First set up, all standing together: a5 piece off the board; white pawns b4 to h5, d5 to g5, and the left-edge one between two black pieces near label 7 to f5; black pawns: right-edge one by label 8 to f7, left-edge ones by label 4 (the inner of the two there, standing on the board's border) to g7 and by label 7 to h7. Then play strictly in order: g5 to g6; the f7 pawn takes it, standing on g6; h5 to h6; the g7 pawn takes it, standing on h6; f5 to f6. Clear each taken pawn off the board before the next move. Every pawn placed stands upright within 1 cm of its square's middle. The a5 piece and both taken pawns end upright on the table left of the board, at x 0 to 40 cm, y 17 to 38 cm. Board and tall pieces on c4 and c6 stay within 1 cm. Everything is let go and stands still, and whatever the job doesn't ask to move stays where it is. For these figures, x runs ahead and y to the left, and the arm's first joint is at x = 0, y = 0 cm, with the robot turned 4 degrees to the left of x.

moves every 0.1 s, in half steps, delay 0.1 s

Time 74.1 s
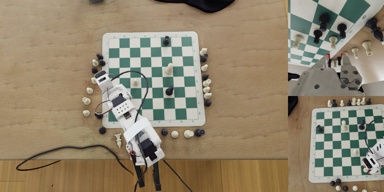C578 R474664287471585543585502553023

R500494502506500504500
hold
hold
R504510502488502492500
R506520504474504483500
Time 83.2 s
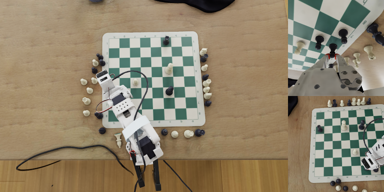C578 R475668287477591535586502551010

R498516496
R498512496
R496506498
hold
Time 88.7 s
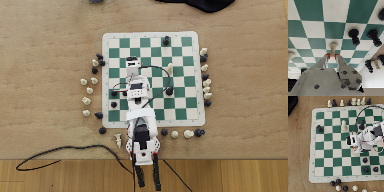C578 R493670298494591541599502511010

R497478462504494500500
R499496450504496500500
R497508466504496500500
R494510490508496502500
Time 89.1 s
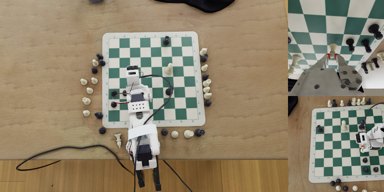C578 R494668289494591540599501512010

R496512494502498500500
R498512496498498500500
R498508500
R496504500
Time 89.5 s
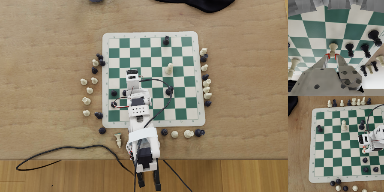C578 R494670289493591541599502512010

hold
hold
hold
R502498500500502500516
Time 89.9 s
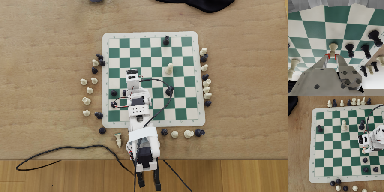C578 R494670289493591542599502513010

R506496500500504500516
R506474502504504500511
R502452506506502500500
R516432506512512502500
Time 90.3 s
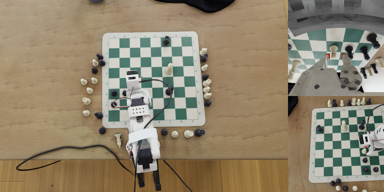C578 R494667288494592540599501513025

R534424497512524500500
R554450487512542500500
R569482478510554500500
R559494480506546498500
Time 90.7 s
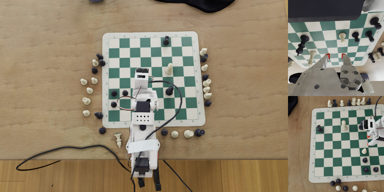C578 R504657285505589545599502487025

R542498485504536498500
R522498493504520500500
R508498498502508500500
hold
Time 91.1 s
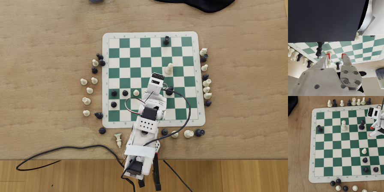C578 R509657284512588546596502472025

hold
hold
hold
hold
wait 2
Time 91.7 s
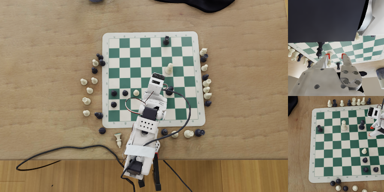C578 R509657283512588545596502472025

hold
hold
hold
hold
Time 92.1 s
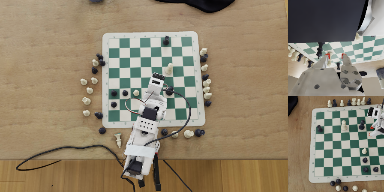C578 R509657283512588545596502472025

hold
hold
hold
hold
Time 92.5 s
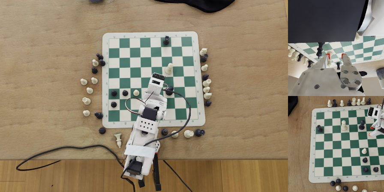C578 R509657283512588545596502472025

hold
hold
hold
hold
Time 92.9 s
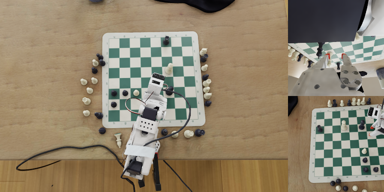C578 R509657283512588545596502472025

done
